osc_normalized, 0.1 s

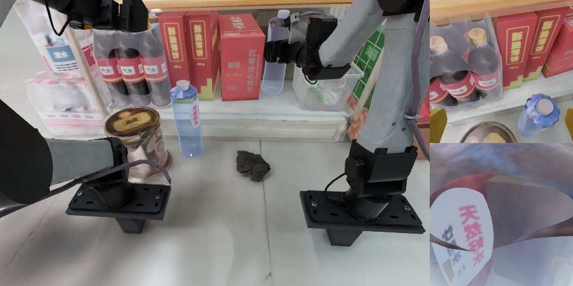R 490 -137 163, 92 39 -9, 39 -92 -1, 76. L 237 246 299, 84 -19 -50, -22 -98 0, 94. Camera -264 5 410, 74 8 -67, 8 -100 -4

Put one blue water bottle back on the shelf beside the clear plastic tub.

[0.001, -0.001, 0.003, 0.004, -0.008, -0.002, 0.13, 0.000, 0.000, 0.000, 0.000, 0.000, 0.000, -0.99]
